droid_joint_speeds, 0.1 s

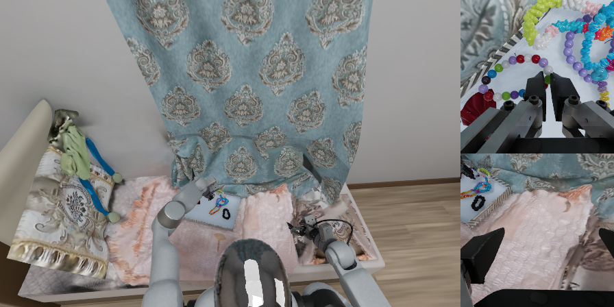R joints -105 43 56 128 47 -34 -8, 413 -315 275, 77 25 -58, 30 -95 -2, 98. L joints -13 -82 96 -29 -71 21 31, 704 107 49, 28 -22 -93, -85 -51 -13, 9. Camera -69 42 1345, 66 -4 -75, -7 -100 0

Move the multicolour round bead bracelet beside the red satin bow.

[0.00, 0.00, 0.00, 0.00, 0.00, 0.00, 0.00, 0.00, 0.03, 0.00, 0.00, 0.03, 0.00, -0.02, -0.01, 0.98]
